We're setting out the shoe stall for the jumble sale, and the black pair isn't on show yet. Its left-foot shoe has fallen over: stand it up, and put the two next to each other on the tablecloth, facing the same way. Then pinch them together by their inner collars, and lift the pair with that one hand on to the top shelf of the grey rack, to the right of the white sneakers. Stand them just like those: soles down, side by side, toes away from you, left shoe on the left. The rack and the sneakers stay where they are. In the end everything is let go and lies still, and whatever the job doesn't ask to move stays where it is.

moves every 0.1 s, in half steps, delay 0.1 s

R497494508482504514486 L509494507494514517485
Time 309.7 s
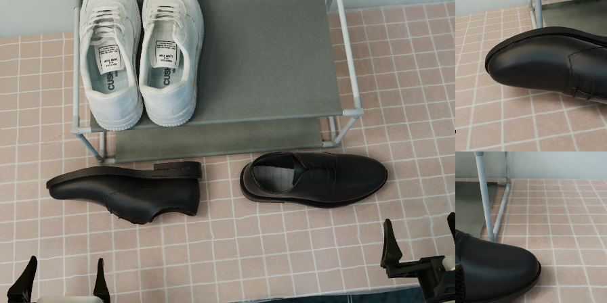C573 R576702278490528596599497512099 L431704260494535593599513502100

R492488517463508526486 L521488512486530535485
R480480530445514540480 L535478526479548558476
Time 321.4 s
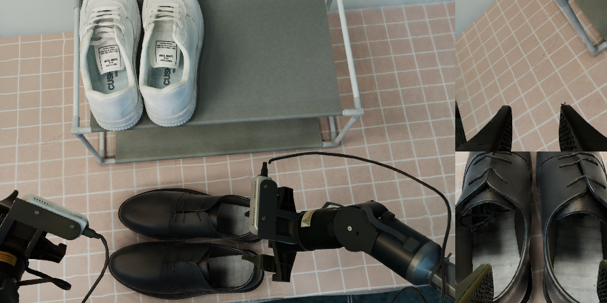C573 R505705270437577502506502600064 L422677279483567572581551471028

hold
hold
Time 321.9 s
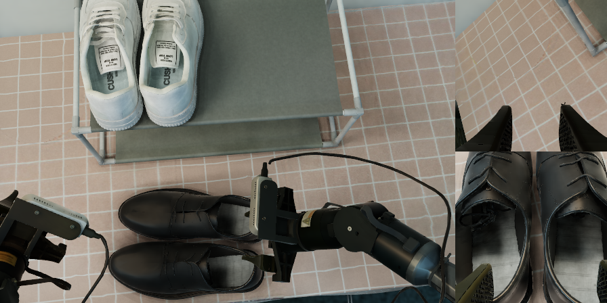C573 R504707270437577502506502600064 L422677279483567572581551470028

R447580506500498498500
R443580508502500496500
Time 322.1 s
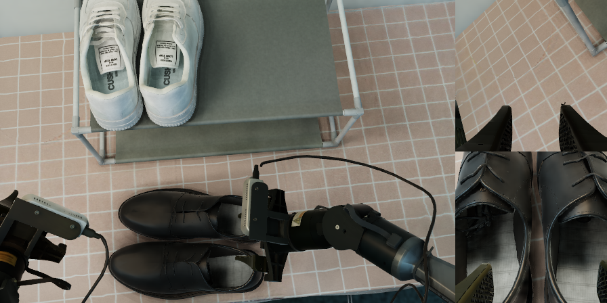C573 R500714270437578502506503600064 L422677279483567572581551470028

R451562506
R455544507502500498500
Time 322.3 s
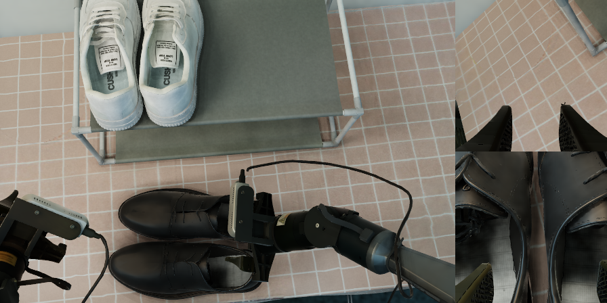C573 R495722270439579502506502600064 L422677279483567572581551470028

R471520509502500500460
R485512504502500500460
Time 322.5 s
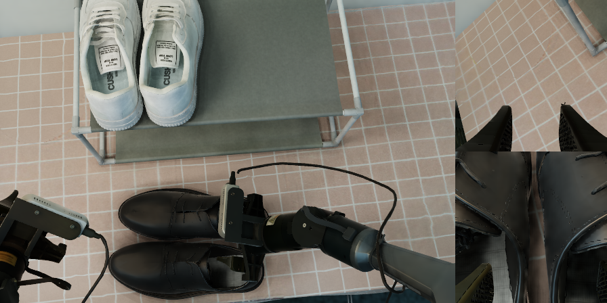C573 R493723270438579501506503600050 L422677279483567572581551470028

R495508506502500498460
R501506508504500498469
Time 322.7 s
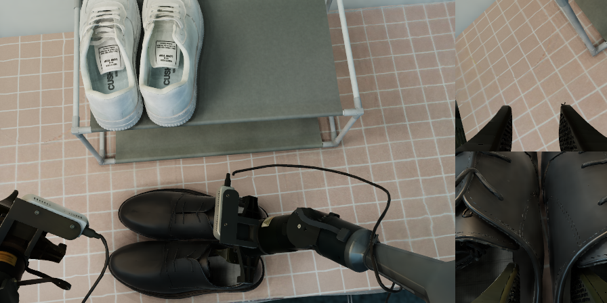C573 R492722270438578502507503600017 L422677279483567572581551470028

R501508506502498496481
R503508506504498496485
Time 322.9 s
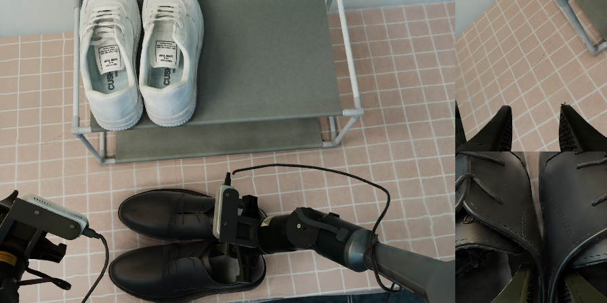C573 R492723270438578502507504600015 L422677279483567572581551470028

R495466511507500505485
R486424519511500513486
